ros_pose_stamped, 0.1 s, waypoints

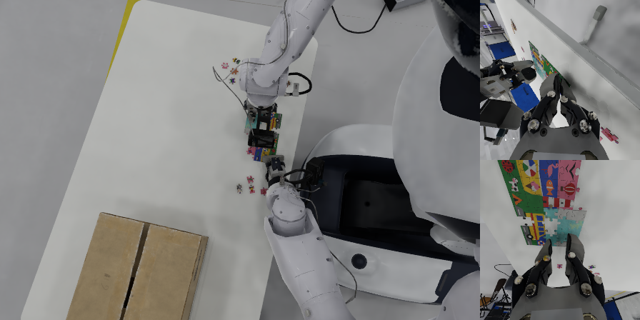R 315 -162 18, -3 -1 -100, 100 4 -3, 24. L 260 -44 11, 19 -74 -64, -15 62 -77, 0. Camera 310 204 968, 4 -23 -97, -99 -16 0
right_pose: {position: {x: 0.3148, y: -0.1623, z: 0.0176}, orientation: {x: -0.694, y: -0.720, z: 0.014, w: 0.006}}
right_gripper: {position: 0.0239}
left_pose: {position: {x: 0.2605, y: -0.0444, z: 0.0111}, orientation: {x: -0.109, y: 0.899, z: -0.421, w: 0.055}}
left_gripper: {position: 0.0000}

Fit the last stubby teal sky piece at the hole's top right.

right_pose: {position: {x: 0.3198, y: -0.1619, z: 0.0205}, orientation: {x: -0.695, y: -0.719, z: 0.010, w: 0.003}}
right_gripper: {position: 0.0250}
left_pose: {position: {x: 0.2584, y: -0.0404, z: 0.0064}, orientation: {x: -0.111, y: 0.901, z: -0.415, w: 0.053}}
